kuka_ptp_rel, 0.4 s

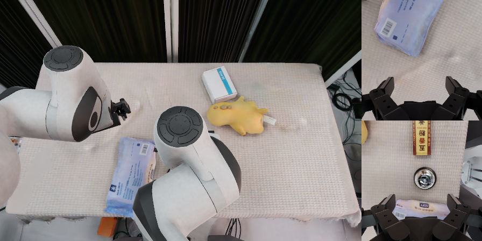R joints 16 -18 22 -154 7 138 76, 322 -15 186, 3 -1 -100, -100 0 -3, 85. L joints -1 -1 -5 -144 0 143 110, 460 201 149, 0 0 -100, -33 95 0, 85. Camera 192 -3 845, 36 -2 -93, -1 -100 2

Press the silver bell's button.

R: PTP_REL {A1 -0.01, A2 0.19, A3 -0.11, A4 -0.09, A5 0.25, A6 0.32, A7 0.10}
R: GRIP(84.7)
L: GRIP(85.0)
